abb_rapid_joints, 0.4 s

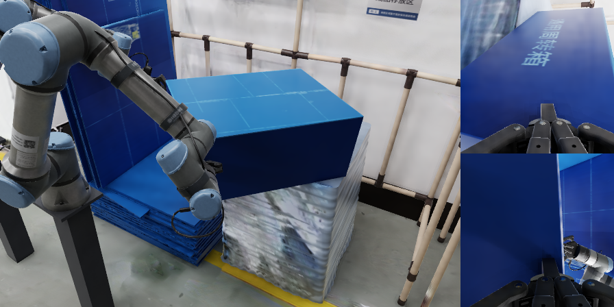R joints -160 -114 -106 -104 154 28, 247 -674 809, 72 65 -25, -68 73 -6, 0. L joints -115 -127 -80 -178 -55 104, 577 -271 810, 45 -83 -33, 15 -29 94, 0. Camera -507 -1305 1463, 70 48 -54, 57 -82 1
T_ROB_R: MoveAbsJ [-160.3,-114.0,-106.5,-104.4,153.9,27.8], vmax, fine, tool0;
T_ROB_R: g_MoveTo 0.0;
T_ROB_L: MoveAbsJ [-114.6,-126.7,-79.7,-177.6,-55.4,103.6], vmax, fine, tool0;
T_ROB_L: g_MoveTo 0.0;

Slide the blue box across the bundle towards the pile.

T_ROB_R: MoveAbsJ [-160.2,-112.9,-108.5,-103.7,153.7,28.7], vmax, fine, tool0;
T_ROB_R: g_MoveTo 0.1;
T_ROB_L: MoveAbsJ [-114.1,-127.2,-79.0,-178.5,-53.6,104.6], vmax, fine, tool0;
